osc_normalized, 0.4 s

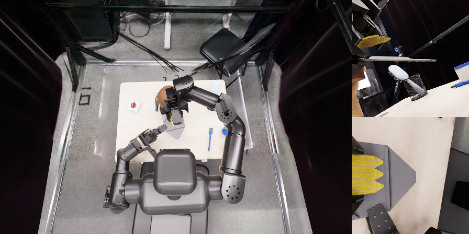R 398 -17 185, -25 -6 -97, -19 98 -1, 56. L 364 45 136, 49 -86 16, 45 9 -89, 2. Camera 25 1 1270, 33 -2 -94, -4 -100 1

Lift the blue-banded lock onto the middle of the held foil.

[0.000, 0.003, -0.004, 0.004, 0.002, -0.002, -0.01, 0.031, -0.008, 0.080, 0.000, -0.001, 0.001, 1.00]
